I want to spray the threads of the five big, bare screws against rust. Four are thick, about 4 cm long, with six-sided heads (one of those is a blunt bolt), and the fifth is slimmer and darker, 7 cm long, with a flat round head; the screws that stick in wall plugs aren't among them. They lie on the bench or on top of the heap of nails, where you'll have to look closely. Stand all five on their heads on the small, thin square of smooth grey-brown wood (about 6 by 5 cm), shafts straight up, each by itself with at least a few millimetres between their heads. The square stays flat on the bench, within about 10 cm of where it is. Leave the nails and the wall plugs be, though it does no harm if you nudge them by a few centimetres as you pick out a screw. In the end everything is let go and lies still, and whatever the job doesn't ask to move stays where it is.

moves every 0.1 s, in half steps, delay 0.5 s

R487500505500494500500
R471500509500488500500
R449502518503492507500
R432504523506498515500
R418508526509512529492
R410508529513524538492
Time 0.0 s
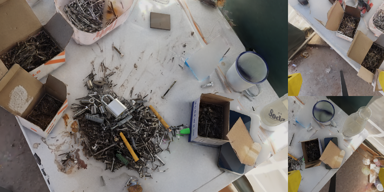C566 R603604295510592539596502472094 L432600343510585551597502476094

R399512534510532546481
R391518539505534550485
R386530543495534552479
R387544545486534551486
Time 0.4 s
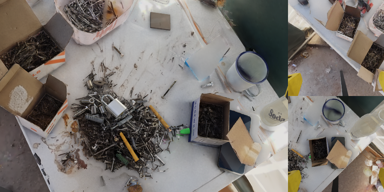C566 R595606298505592539597505477093 L432600343510585551597502476094

R393560545475534546481
R397570543469534542487
R403576538465536536482
R407580537461536533488
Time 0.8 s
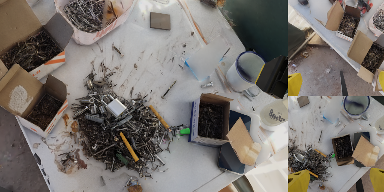C566 R579609302491591539592523468070 L432600343510585551597502476094

R414586532458540525484
R420592527455540522489
R427598523453544517488
R434600518452546515493
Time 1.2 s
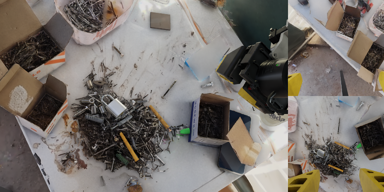C566 R564618307478593530582534455048 L432600343510585551597502476094

R441602515452550510500
R447602513451552507500
R456596509456548503500
R464590506460544501500
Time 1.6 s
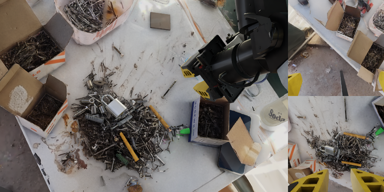C566 R549634313470595511568529433025 L432600343510585551597502476094

R472570505470532499500
R477556503474522500500
R482530503483512500500
R486510503492508501500
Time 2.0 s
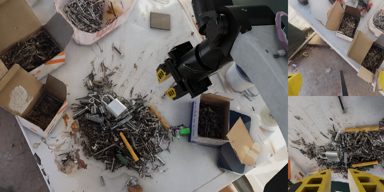C566 R541652316468594494550511414020 L432600343510585551597502476094

R489498500496504501500
R490494497
R491494495
R491494495
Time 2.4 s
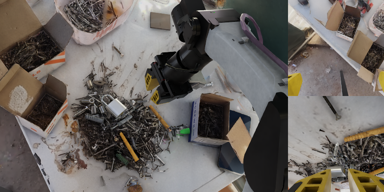C566 R538665317468593483537496407020 L432600343510585551597502476094

R493494494
R496496495
R500498494
R501500493
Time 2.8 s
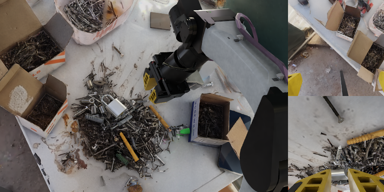C566 R537666317467593483535495407020 L432600343510585551597503476094

R502502495
hold
hold
hold
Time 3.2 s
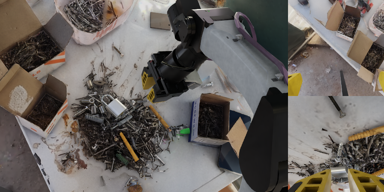C566 R536666317466593483535496406020 L432600343510585551597503476094

hold
R499518498
R500532496
R500532496
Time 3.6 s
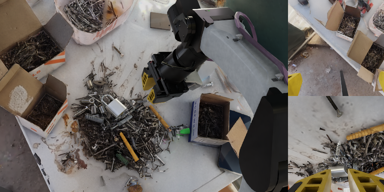C566 R536665317466592482535494406020 L432600343510585551597503476094

R500538496
R498538501
R498538501501498502500
R497534499
R498530501
R498528501
R498526501
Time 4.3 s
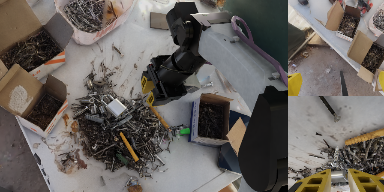C566 R537669316467592481535494406020 L432600343510585551597503476094

R499528498
R499524498
R499522498
R499518498
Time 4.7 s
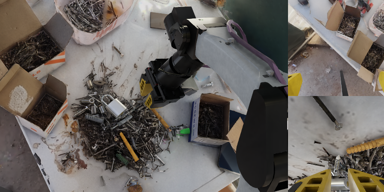C566 R536672316466592481535494406020 L432600343510585551597503476094

R501516497
R501516497
R500514496
R500514496500498500495
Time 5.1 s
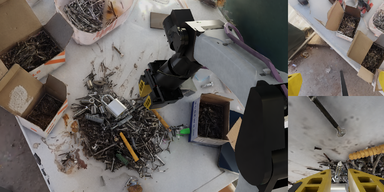C566 R536674316466592481535494406020 L432600343510585551597503476094

R500514496500498500495
R501512497500498500491
R500506500500498500492
R498502501500498500495
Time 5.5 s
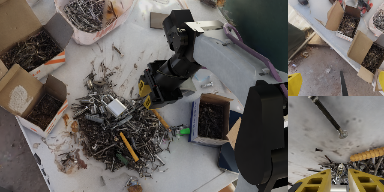C566 R536675316466592482535494406020 L432600343510585551597503476094

R500500500500500500495
R500500500500500500495
R500500500500500500495
R500500500500500500505
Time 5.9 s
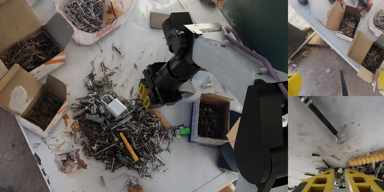C566 R536676316466592481535494406010 L432600343510585551597503476094

hold
hold
hold
R501486502504500500500
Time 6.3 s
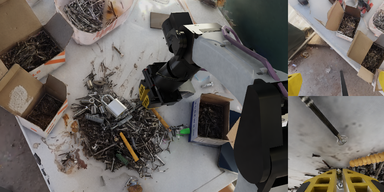C566 R536676316466592481535494407007 L432600343510585551597503476094

R500470506510500503500
R504456516524494501500
R506444526539488502500
R509436539559476498500
R509434555575468494500
R512442568587460487500
R515448580591458481500
R520452598595460475500
R523448611598462472500
R525444623598464465500
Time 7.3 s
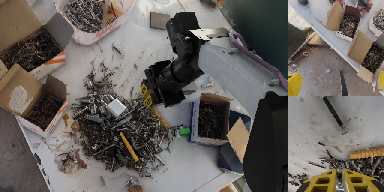C566 R537672316466594492542508409007 L432600343510585551597503476094

R527438632598466461500
R526432640598470454500
R528428642599474452500
R529432643597480446500
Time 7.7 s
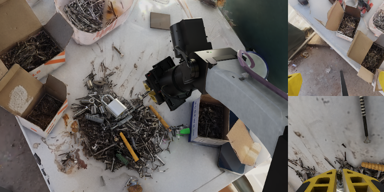C566 R539670322471594519561533428007 L432600343510585551597503476094

R533440642593484441500
R532450634588492435500
R531444627587496433500
R528438614584502434500
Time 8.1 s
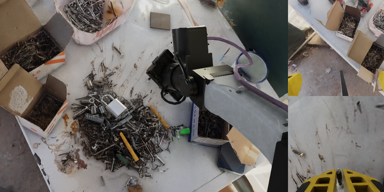C566 R542669335481585549579543456007 L432600343510585551597503476094

R527432601581506440500
R527438584567512452500
R525448574552514464500
R521450552538512481500
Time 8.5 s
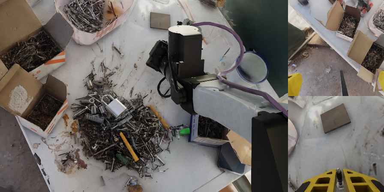C566 R546670351494567574593530480007 L432600343510585551597503476094

R515450533529510491500
R513452521522508496500
R512452519520508501500
R509454518518508502500
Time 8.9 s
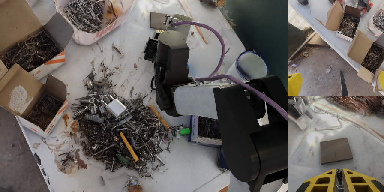C566 R548671363508543590599506488007 L432600343510585551597503476094

R509456518519506503500
R507458517517506504500
R505466513514504503500
R503478507510502503500
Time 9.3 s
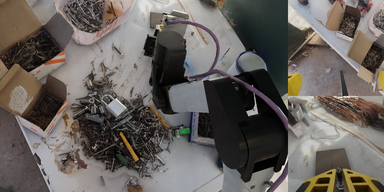C566 R549671367512536592599499487007 L432600343510585551597503476094

R501488504
R501496502
hold
hold
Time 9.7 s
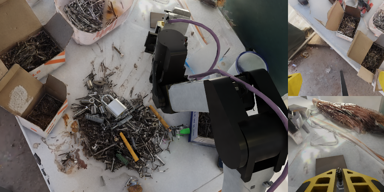C566 R550667368514532594599500485007 L432600343510585551597503476094

hold
R503504523501500502500
R507506545503500503500
R510514563505500502500
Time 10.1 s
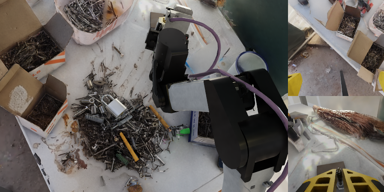C566 R550665369514528595599501484007 L432600343510585551597503476094

R514528563501498504500
R508536538
R500536515496496500500
R494534500494494500500
R493532499496494500500
R493528499496496500500
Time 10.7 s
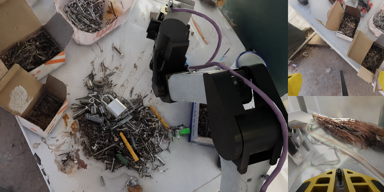C566 R551663377516523596598504483007 L432600343510585551597503476094

R491524499
R494520500
R494518500
R494518500
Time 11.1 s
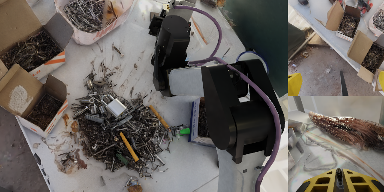C566 R553666380517524596598504482007 L432600343510585551597503476094

R494518500
R494518500
R494516500
R494514500498496501514
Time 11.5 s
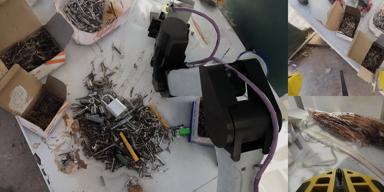C566 R553669380516525596598504482007 L432600343510585551597503476094

R496512500498496501509
R494512500
R496512500
R496510500
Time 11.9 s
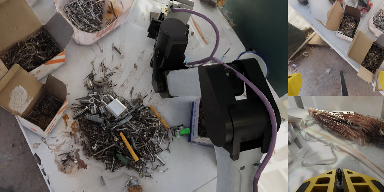C566 R553669380516525596598504482007 L432600343510585551597503476094

R497504499
hold
R499494486
R497488471497498499500
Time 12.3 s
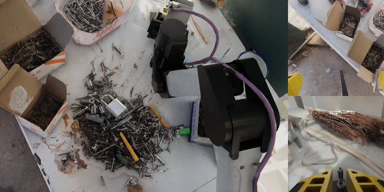C566 R553670380516525596598504482016 L432600343510585551597503476094

R503482454490496491500
R503466443483494483500
R505442447475490469500
R506440450468486457500
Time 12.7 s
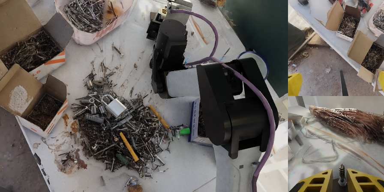C566 R552671380515525596599504483016 L432600343510585551597503476094

R512458444454482445500
R520486432441478438500
R529506422432476432500
R537512414427474430500
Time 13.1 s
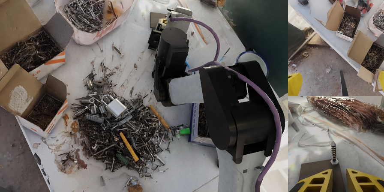C566 R554674374515531594599499484016 L432600343510585551597503476094

R543516408423470432505
R549512407424470433505
R552502410424468438505
R553494412425466442500
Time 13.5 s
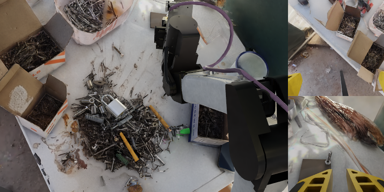C566 R555663368516543589596473496016 L432600343510585551597503476094

R551492411423462447500
R551494406422460449500
R551496406417458453500
R547496406416456456500
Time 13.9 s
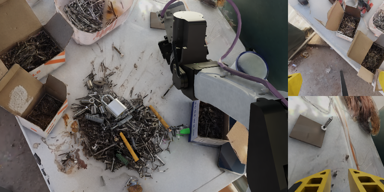C566 R560665358521565573582447523021 L432600343510585551597503476094

R543498408414456461506
R540510406409454465506
R540524405401454468500
R540528405398454472500
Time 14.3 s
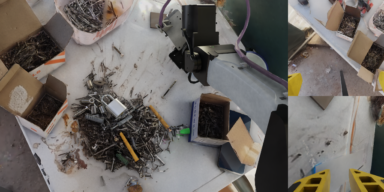C566 R565664350528578556564441550022 L432600343510585551597503476094

R534524407399454478500
R531516410402454481500
R526516414413462487500
R523518418423470490500
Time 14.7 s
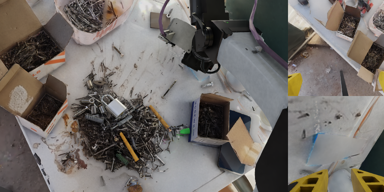C566 R571661344535588532537455581027 L432600343510585551597503476094

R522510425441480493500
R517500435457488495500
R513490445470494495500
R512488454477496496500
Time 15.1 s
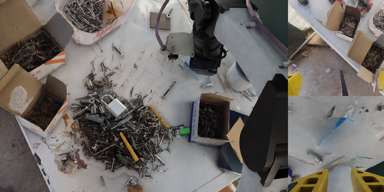C566 R574665340540592506515487598027 L432600343510585551597503476094

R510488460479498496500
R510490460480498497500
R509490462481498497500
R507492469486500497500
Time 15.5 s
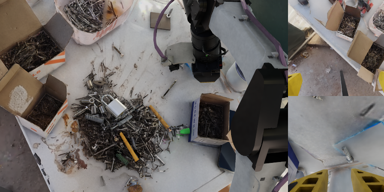C566 R576668336542591492506506600027 L432600343510585551597503476094

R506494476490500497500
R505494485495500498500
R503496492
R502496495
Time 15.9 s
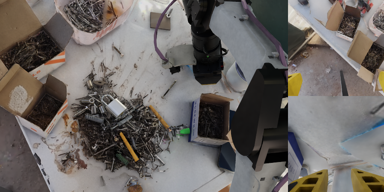C566 R576668333542590489504510599027 L432600343510585551597503476094

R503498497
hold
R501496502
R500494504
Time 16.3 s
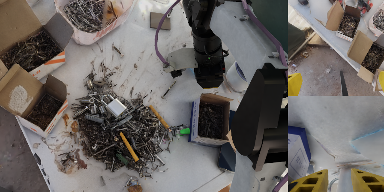C566 R577667331543589484504515599027 L432600343510585551597503476094

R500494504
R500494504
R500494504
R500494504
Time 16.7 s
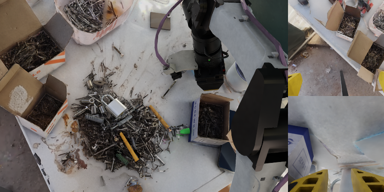C566 R577668330543588483504517598027 L432600343510585551597503476094

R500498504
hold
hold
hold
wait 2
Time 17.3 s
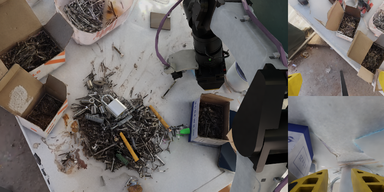C566 R577667330543589484504516599027 L432600343510585551597503476094

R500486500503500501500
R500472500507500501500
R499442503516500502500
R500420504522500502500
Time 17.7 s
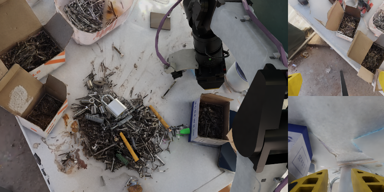C566 R577667330543589484504515599027 L432600343510585551597503476094

R499396509530498505500
R499388513535494506500
R499386520537486507500
R497388531537478507500
R497424557531466503500
R495458584524456501500
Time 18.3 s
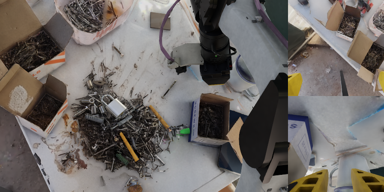C566 R577658331542590493504506600027 L432600343510585551597503476094

R492486576517466500500
R489526569504470500495
R488564561494472500495
R487586559487474501500
